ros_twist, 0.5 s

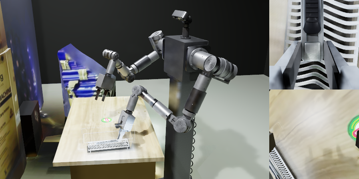R 578 -68 178, 42 18 -89, -65 -63 -44, 79. L 546 264 49, 42 16 -90, -6 -98 -20, 20. Camera 942 1617 867, -32 -88 -34, -94 34 0

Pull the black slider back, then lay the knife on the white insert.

right_twist: {linear: {x: 0.000, y: 0.000, z: 0.000}, angular: {x: 0.00, y: 0.00, z: 0.00}}
right_gripper: {position: 0.080}
left_twist: {linear: {x: 0.001, y: 0.000, z: -0.007}, angular: {x: 0.00, y: 0.00, z: 0.00}}
left_gripper: {position: 0.032}
